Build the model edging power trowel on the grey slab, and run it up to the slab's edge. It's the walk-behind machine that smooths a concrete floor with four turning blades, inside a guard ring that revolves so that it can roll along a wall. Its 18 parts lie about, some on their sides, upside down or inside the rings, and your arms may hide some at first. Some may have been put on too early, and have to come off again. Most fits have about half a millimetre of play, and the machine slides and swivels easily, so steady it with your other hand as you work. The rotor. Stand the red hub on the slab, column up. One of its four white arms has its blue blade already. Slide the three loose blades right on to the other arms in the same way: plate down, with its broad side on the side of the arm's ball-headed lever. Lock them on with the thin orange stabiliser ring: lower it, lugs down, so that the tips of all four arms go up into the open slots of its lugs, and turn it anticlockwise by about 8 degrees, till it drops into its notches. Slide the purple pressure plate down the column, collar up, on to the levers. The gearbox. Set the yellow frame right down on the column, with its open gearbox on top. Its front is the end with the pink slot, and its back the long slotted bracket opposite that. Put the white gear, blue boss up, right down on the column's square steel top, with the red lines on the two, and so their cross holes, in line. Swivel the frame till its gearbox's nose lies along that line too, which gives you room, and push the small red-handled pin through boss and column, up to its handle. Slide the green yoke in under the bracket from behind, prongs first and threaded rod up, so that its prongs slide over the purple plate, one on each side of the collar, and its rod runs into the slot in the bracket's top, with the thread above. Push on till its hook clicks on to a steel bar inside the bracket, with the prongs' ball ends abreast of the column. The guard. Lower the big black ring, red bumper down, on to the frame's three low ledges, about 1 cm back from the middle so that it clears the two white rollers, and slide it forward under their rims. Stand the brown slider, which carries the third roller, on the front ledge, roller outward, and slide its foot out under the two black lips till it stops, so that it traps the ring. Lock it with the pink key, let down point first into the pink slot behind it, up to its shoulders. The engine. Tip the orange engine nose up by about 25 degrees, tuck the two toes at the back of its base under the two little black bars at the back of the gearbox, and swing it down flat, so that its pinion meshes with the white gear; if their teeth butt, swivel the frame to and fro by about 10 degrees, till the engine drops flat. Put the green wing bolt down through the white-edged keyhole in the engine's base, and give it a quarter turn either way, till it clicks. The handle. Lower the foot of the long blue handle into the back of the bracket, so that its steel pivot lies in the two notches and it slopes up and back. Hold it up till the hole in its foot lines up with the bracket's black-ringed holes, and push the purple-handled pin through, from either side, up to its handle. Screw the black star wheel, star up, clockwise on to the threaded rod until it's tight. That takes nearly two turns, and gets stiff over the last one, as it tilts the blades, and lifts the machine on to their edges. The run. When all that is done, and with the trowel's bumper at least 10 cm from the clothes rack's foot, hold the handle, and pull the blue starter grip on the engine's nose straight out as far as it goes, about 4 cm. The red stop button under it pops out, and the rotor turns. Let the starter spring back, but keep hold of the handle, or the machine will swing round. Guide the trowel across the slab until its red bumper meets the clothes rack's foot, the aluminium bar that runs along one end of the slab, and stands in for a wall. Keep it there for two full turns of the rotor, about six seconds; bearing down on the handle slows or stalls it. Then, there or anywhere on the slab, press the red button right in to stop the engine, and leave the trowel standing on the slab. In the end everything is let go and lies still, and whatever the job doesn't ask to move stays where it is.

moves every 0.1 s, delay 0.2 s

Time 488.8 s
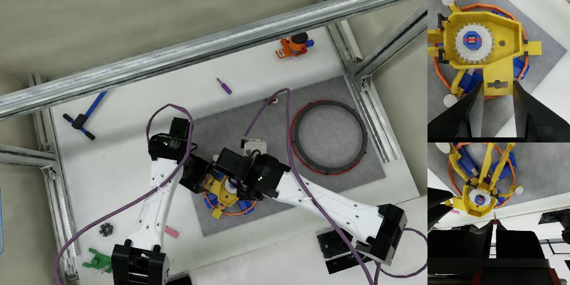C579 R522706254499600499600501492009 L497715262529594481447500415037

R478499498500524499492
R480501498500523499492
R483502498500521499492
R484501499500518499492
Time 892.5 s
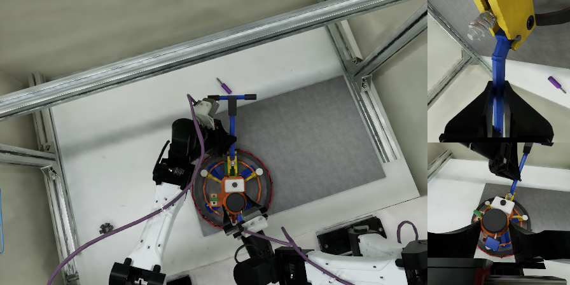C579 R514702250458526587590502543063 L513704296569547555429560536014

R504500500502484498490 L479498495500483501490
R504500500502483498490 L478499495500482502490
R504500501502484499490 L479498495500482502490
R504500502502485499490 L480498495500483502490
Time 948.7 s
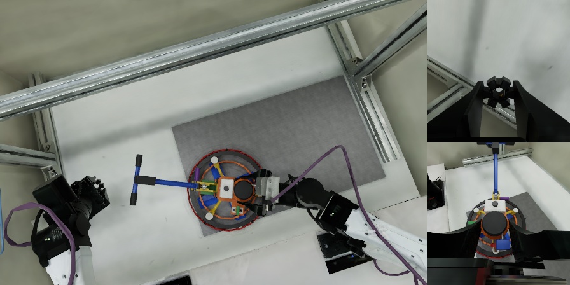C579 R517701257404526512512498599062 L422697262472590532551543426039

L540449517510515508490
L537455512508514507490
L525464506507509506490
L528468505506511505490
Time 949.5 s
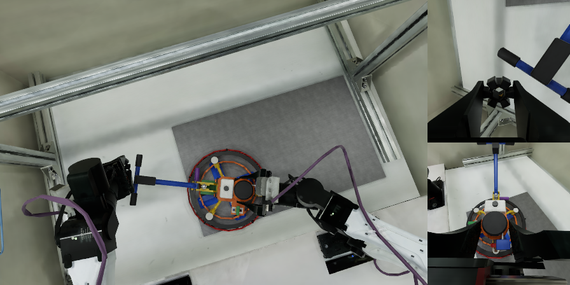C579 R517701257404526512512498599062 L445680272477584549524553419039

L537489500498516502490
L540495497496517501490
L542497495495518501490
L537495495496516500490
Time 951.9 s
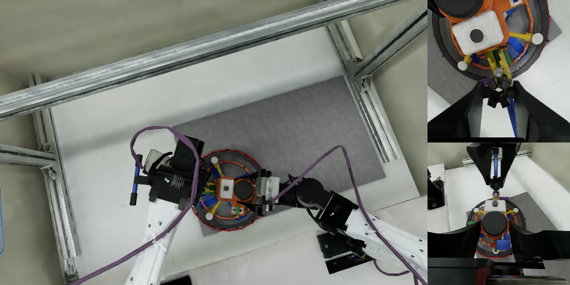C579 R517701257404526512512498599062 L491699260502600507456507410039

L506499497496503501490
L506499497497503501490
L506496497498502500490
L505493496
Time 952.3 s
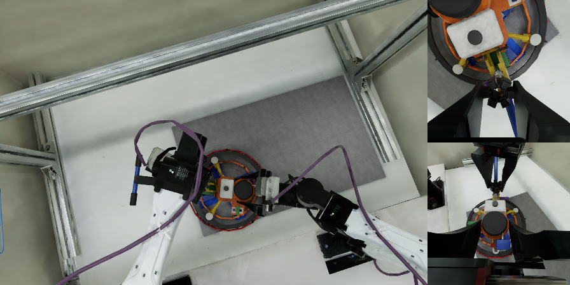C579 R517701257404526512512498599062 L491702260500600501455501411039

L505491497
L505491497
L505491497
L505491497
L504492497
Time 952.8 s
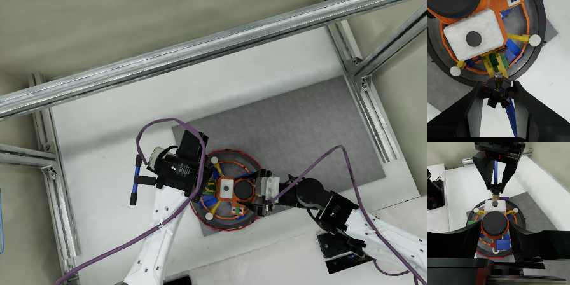C579 R517701257404526512512498599062 L492703260500600500455500411039

L503494498
L501496498
L500497499
L500498500
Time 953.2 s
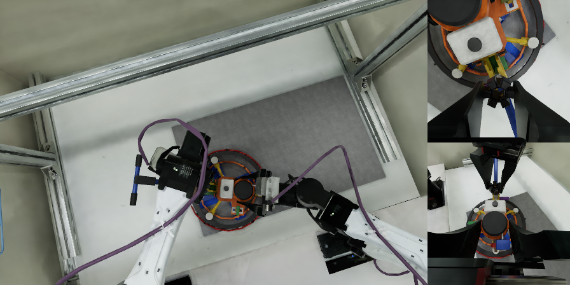C579 R517701257404526512512498599062 L493701259500600500454500411039

L500498500
hold
hold
hold
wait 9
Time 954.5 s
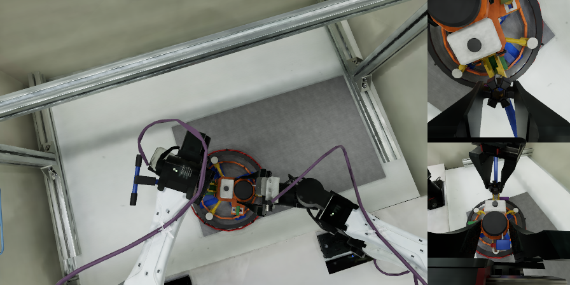C579 R517701257404526512512498599062 L493701259500600500454500411039

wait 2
R500499501 L499503501
L499505502
R500499500 L499508502
R500498500 L498510502
L498512502
L498512502
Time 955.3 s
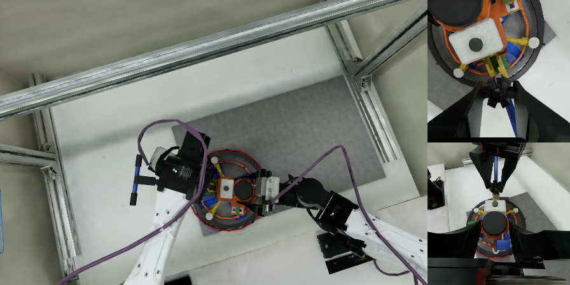C579 R517701257404526512512498599062 L493701259501600501454501411039

L498512502
L498512502
R500498501 L498511502
R500498501 L498512502
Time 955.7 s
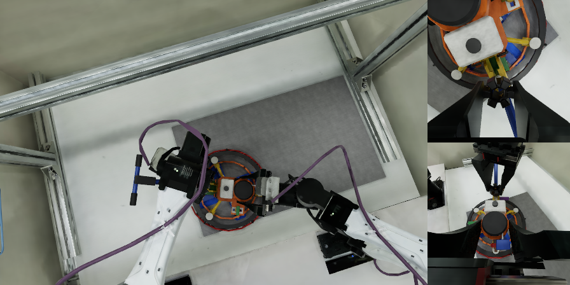C579 R517701257404526512512498599062 L493704259500600500454500411039

R500497501 L497513501
R500497501 L497516500
R500500500 L500500500500500500490
hold
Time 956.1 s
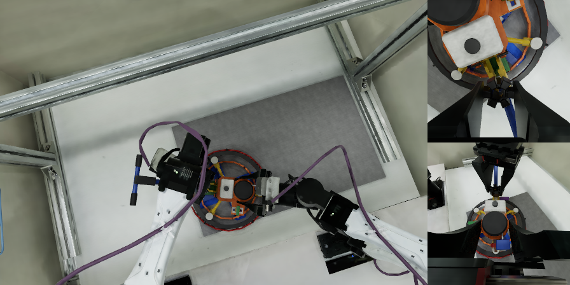C579 R517701257404526512512498599062 L493704259501600502454502411039

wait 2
L500501502
L499501502
L498501501
L497502501
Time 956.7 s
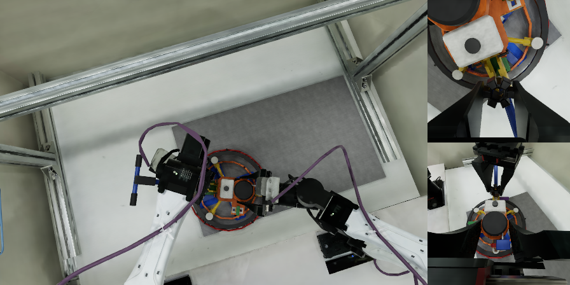C579 R517701257404526512512498599062 L493704260501600503454503411039

L498503500
L498503499
L499504498
L500504498
L500504499
L501504499
L500505500
L500505501
L499505502
L498505502
L497505502
L496506502
L496506501
L497506500
L498507499
L499507498
L500507498
L500507498
L499508498
L499508499
L498509499
L497509499
L497510499
L496511499
L496511499
L497512499
L497511499
L497511499
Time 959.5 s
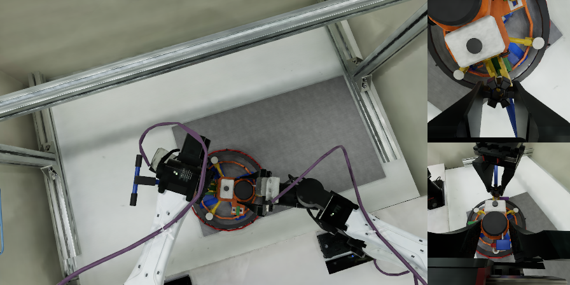C579 R517701257404526512512498599062 L493704260501600503454504411039

L497511498
L497510498
L497509498
L498508498
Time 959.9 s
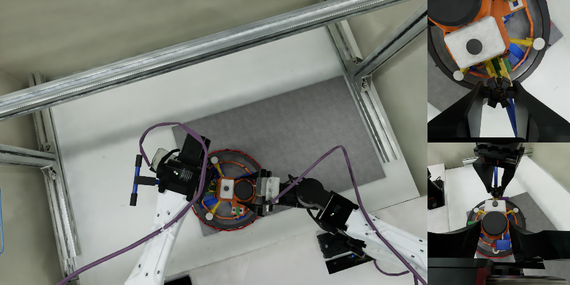C579 R517701257404526512512498599062 L493705260502600503454504411039

L498509498
L500500500500500500490
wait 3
L499499500
R500500500 L499498500
L498498498498500501490
R500499500 L497497498
L497497498497499501490
L497497497497499501490
L497498499497499501490
L497499499
L497500500
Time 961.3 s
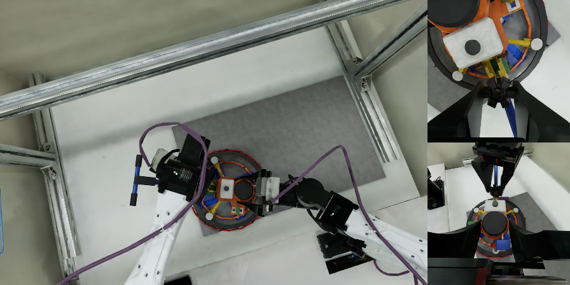C579 R517701257404526512512498599062 L493704259502600502453503412039

L498500501
L498499501
L498500501
hold
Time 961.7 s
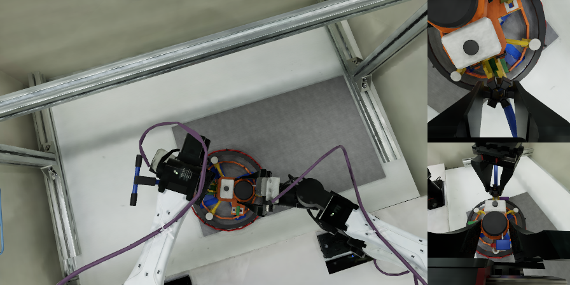C579 R517701257404526512512498599062 L493704259501600501454501411039

hold
hold
hold
hold
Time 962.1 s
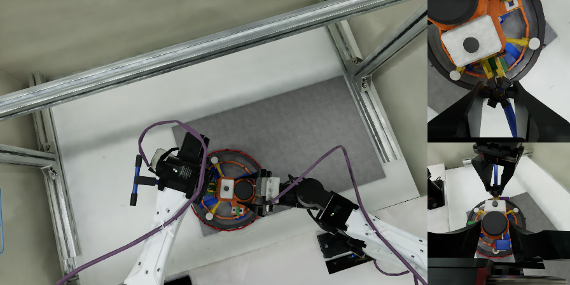C579 R517701257404526512512498599062 L493704259501600500454500411039

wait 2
L501500500
L502501500
L502501500
L503501500
L503501500
L503502500500501500490
L502502501
L502502501
L502502501
L503502500
L503503501
L502503501
L501502501
L501503501
L501503501
L501503501
L501502501
L501502501
L500502500
L500502500
L500502500
L500502500
L500502500
L500502500
L500502500500503500490
L500502500500506501490
L500502500500512501490
L500502500500517501490
L500502500500522501490
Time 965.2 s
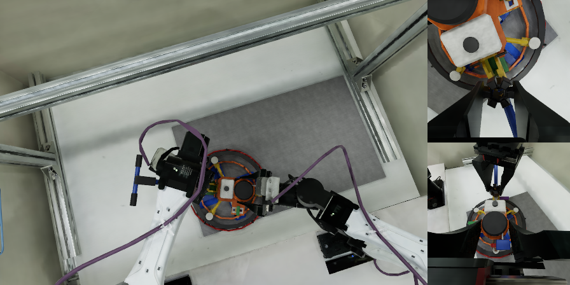C579 R517701257404527512512498599062 L493704259501600500452500412039

L500501499500525501490
L500501499500527501490
L500501499500528501490
L500501498500529502490
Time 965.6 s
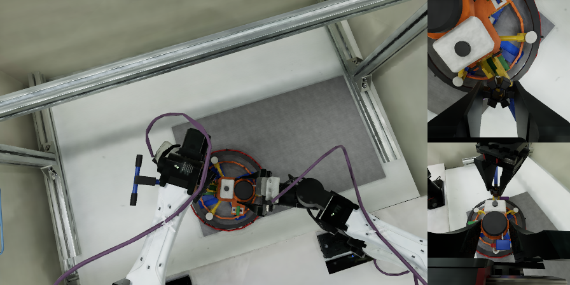C579 R517701257404527512512498599062 L493704260501600500438501422039

L500501498500529502490
L499501498500528502490
L499501497500527502490
L499501497499523502490
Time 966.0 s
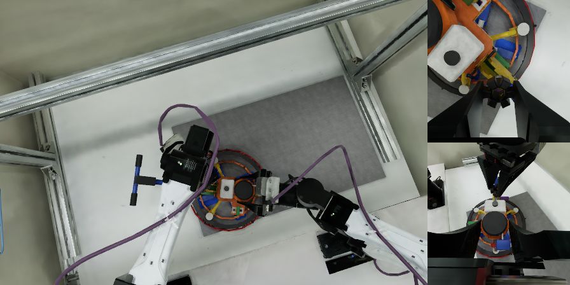C579 R517701257404527512512498599062 L493704260501600500421501439039

L499501497499519502490
L498501498499513502490
L498501498499508501490
L498500499500505501490
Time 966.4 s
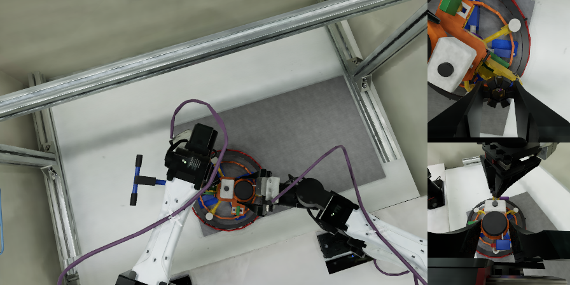C579 R517701257404527512512498599062 L493704260501600500410501456039

L498497499501503501490
L498493499502502500490
L498493499
L498493499
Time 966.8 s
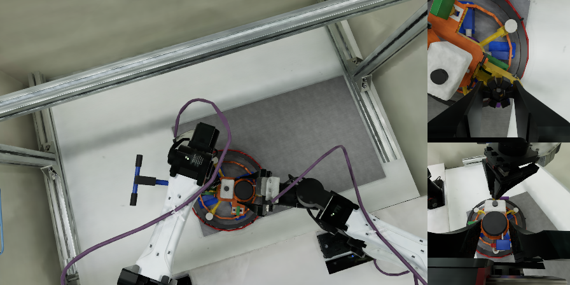C579 R517701257404527512512498599062 L493707259500600497408499460039

L499493500
L499493500
L499493500
L499494501
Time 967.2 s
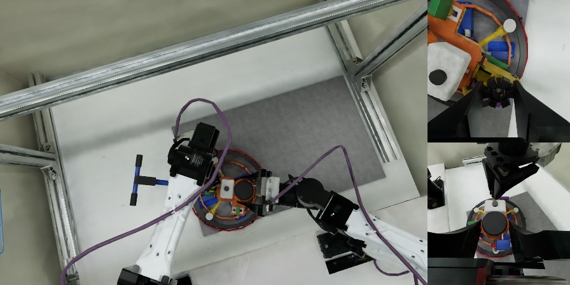C579 R517701257404527512512498599062 L493707259500600498408499461039

L500495501
L500498501
hold
hold
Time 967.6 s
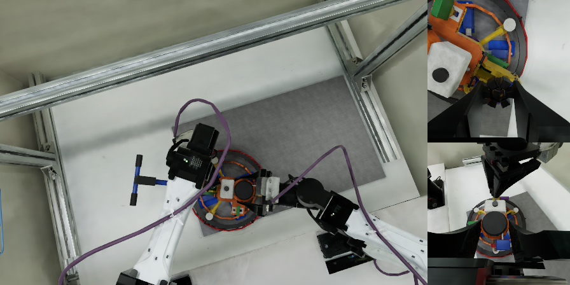C579 R517701257404527512512498599062 L493705259501600500408500461039

hold
L500501500500496500490
L499502500500491500490
L499502500500484500490
L499503499499478500490
L500504499499473500490
L499505499499471499490
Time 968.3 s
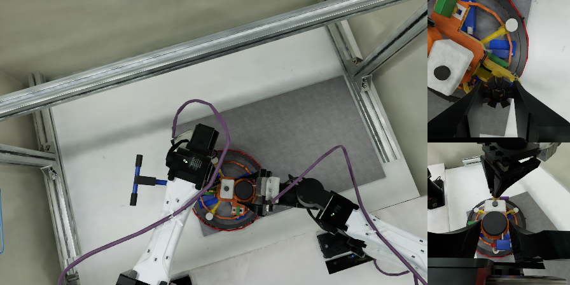C579 R517701257404527512512498599062 L493705259500600500410500456039

L499506500499469499490
L499506500499468499490
L500506500499468499490
L499506500498468499490
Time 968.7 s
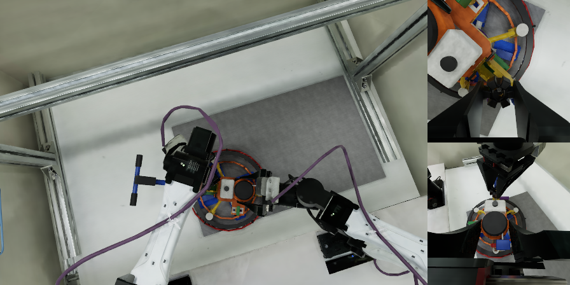C579 R517701257404527512512498599062 L493705259500600500423500436039

L499506500498468499490
L499506500498468499490
L500507499498472499490
L501507499499476499490
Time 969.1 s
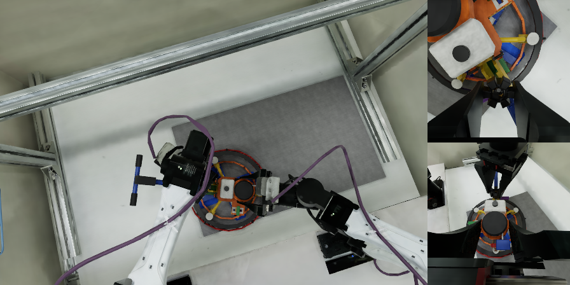C579 R517701257404527512512498599062 L493706259500600500443500418039

L501507500499482499490
L501507499499488499490
L501506499499492499490
L501505498498495500490
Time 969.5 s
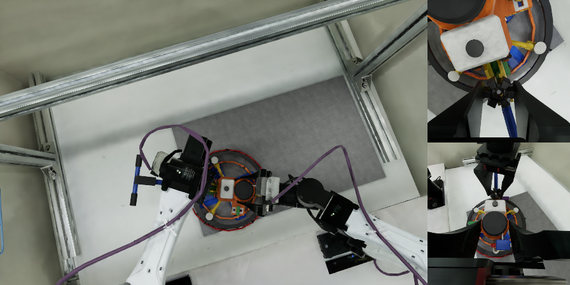C579 R517701257404527512512498599062 L494707259500600501461501408039

L501504498498497500490
L500503498498497500490
L500503499
L500503499
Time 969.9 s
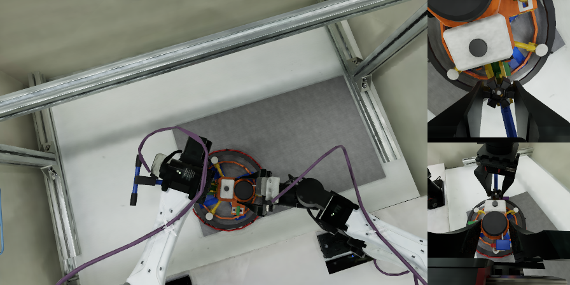C579 R517701257404527512512498599062 L494708260500600501464501407039

L501503499
L501503499
L501503499
L500503499
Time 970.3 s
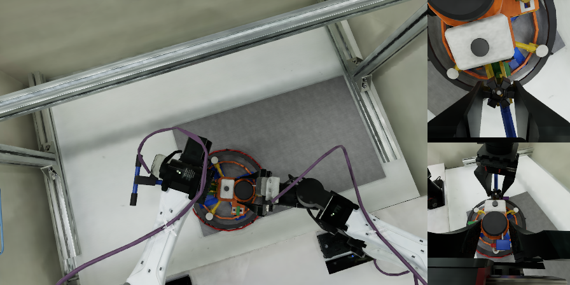C579 R517701257404527512512498599062 L494708260500600501466501406039

L500503499
L501503499
L501503499
L500503499
L500503499
L500503499
L500500500500500500490
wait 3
L500500500500520501490
L500500500500539501490
L500500501500556501490
L500500501500566502490
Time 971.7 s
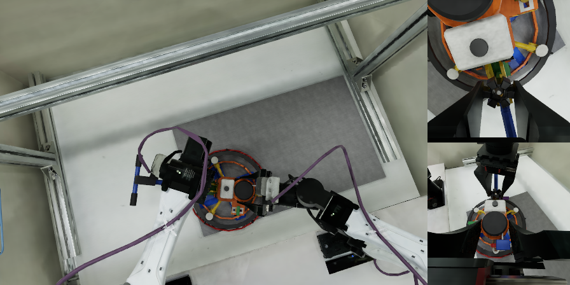C579 R517701257404527512512498599062 L494708259500600501461501408039

L499500501501571502490
L499500501501574502490
L499500502501575502490
L499499502501575502490
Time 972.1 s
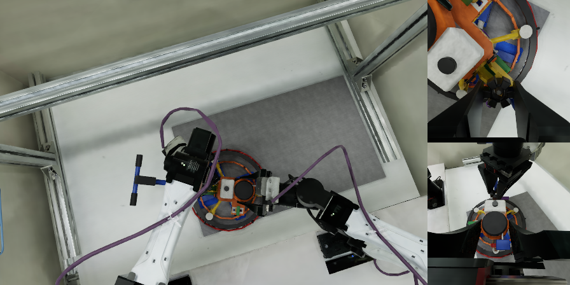C579 R517701257404527512512498599062 L493708259501600500418501442039

L499499502501556502490
L499499502501537501490
L499499502500520501490
L500499502500511501490
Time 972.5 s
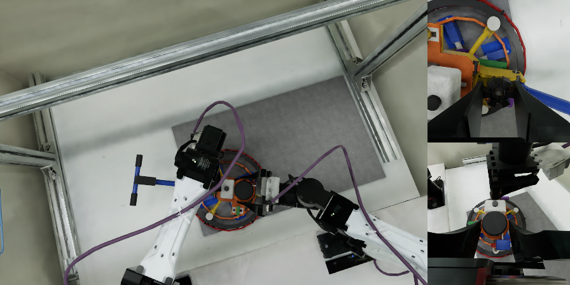C579 R517701257404527512512498599062 L493708259500600501400500499039

L500499502500507501490
L501499502500505501490
L501499502500503501490
L501499502
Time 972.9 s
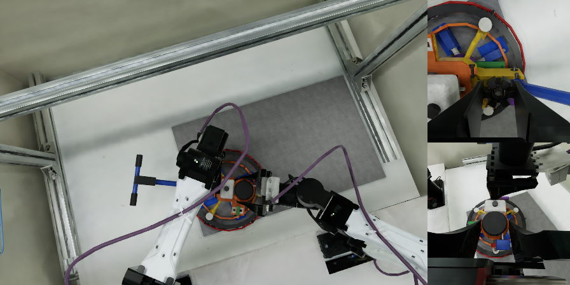C579 R517701257404527512512498599062 L493708259500600501401500510039

L501498502
L501498502
L501498502
L501498501
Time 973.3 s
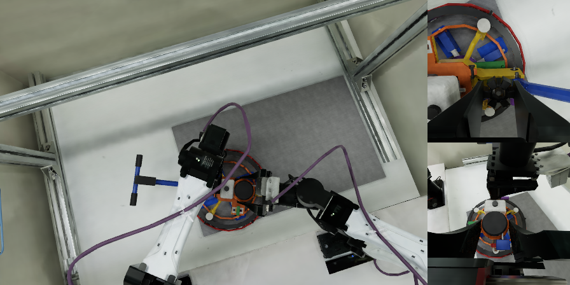C579 R517701257404527512512498599062 L493708259500600500401500513039

L500499502
L500499502
L500499501
L500499501
hold
L500499500501500500514
L500499500500500500513
L500499500500500500513
hold
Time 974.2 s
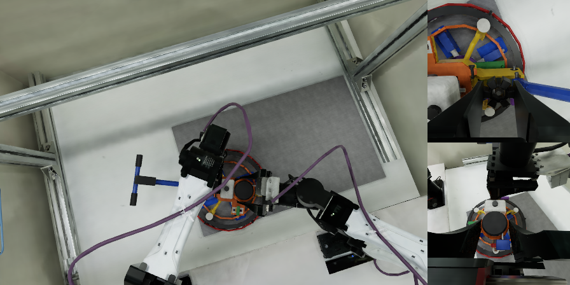C579 R517701257404527512512498599062 L493708259499600500401499513045

hold
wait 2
L500499500500480499500
L500499500500461499500
L500499500500444498500
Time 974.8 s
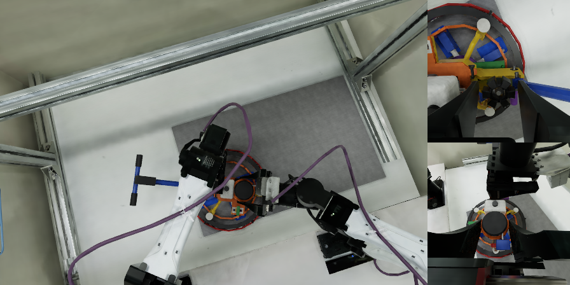C579 R517701257404527512512498599062 L493708259499600500401499512051

L499499499500435498500
L497499498500430498500
L498496499501428498500
L499495500502427498500
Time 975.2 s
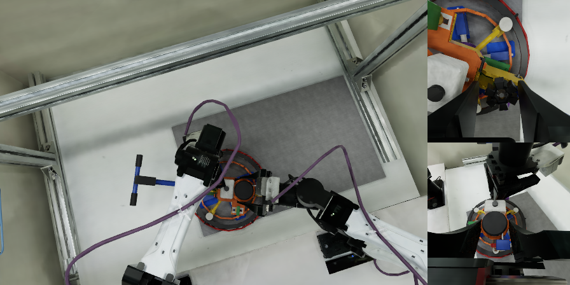C579 R517701257404527512512498599062 L494709259499600498406498467051

L499495501501426498500
L498497501501445498500
L497498502501464499500
L496499501500481499500
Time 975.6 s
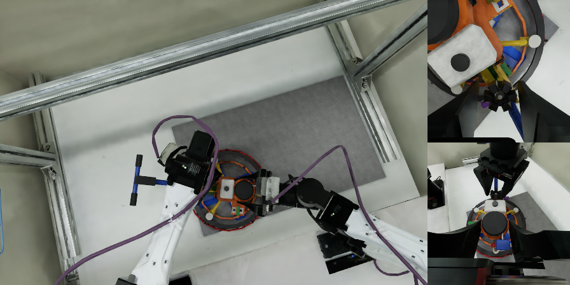C579 R517701257404527512512498599062 L495708259500600500445500416051

L496500499500490499500
L495500497500495500500
L495500496499497500500
L495499496
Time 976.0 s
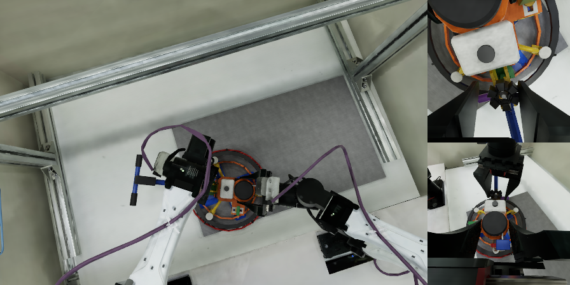C579 R517701257404527512512498599062 L495708261501600501464501407051

L497498497
L498499497
L500500497
L500500498
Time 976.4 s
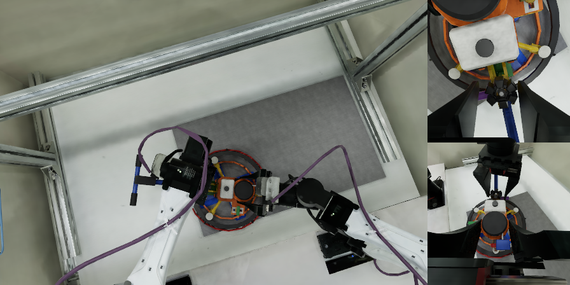C579 R517701257404527512512498599062 L494708260501600501467501406051

L500501498
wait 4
L500501498
L500502499
L500503499
L500503499
L500502500500500500460
L500501501501500499460
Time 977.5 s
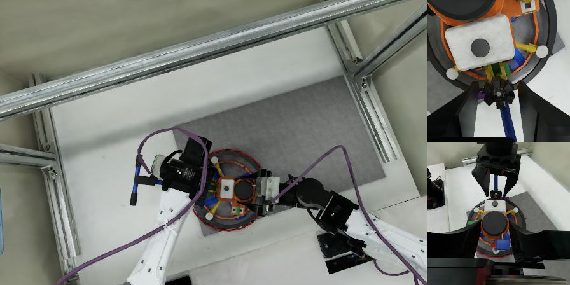C579 R517701257404527512512498599062 L494708259500600500466500406051

L500500502501500499460
L500500501501500500461
L500500501501500500461
L500500501501500500461
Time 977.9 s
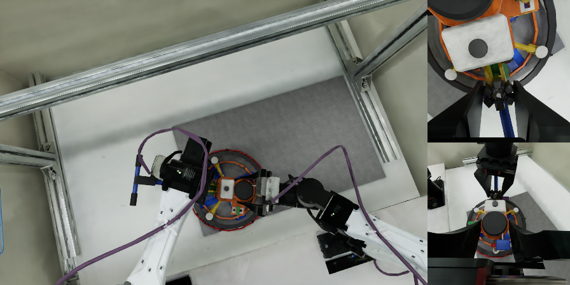C579 R517701257404527512512498599062 L494709259500600500466500406040

L500500501501519500490
L500500501501539501490
L500500501501556501490
L500500502500565502490
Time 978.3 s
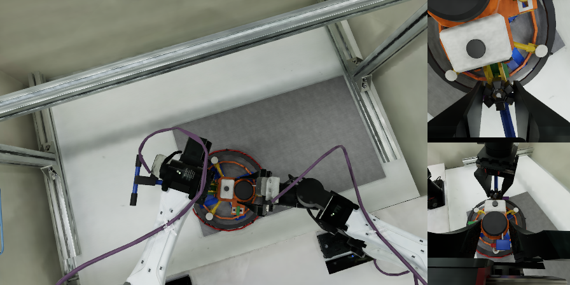C579 R517701257404527512512498599062 L494709259501600501460501408040

L501504501499570503490
L501505501499572503490
L502505502499573503490
L502504502500574503490
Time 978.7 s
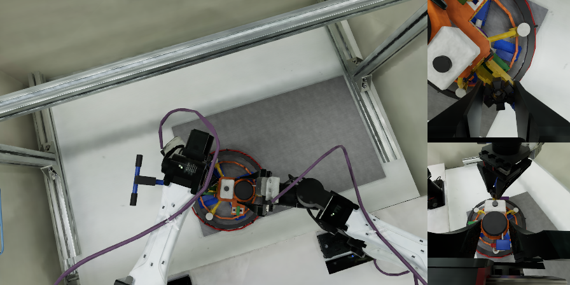C579 R517701257404527512512498599062 L493708259501600501418502443040

L502504503499554503514
L501504503499535502512
L501503504499518501512
L502504503499509501500
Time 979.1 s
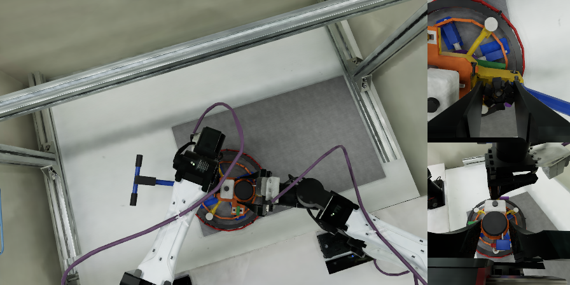C579 R517701257404527512512498599062 L493708259500600502400500501045

L503504504499505501500
L504504504499503501500
L504504504
L504503502499481500500
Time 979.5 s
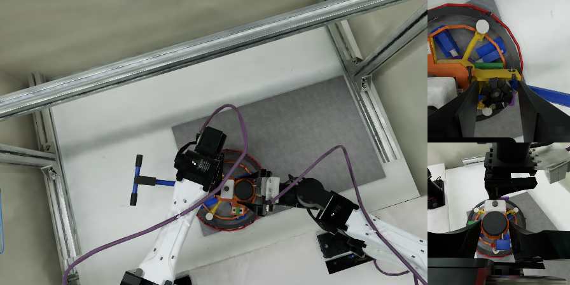C579 R517701257404527512512498599062 L492708259500600501401500511051

L502501501500461499500
L501499500500443499500
L500499500500433499500
L498499500500427498500
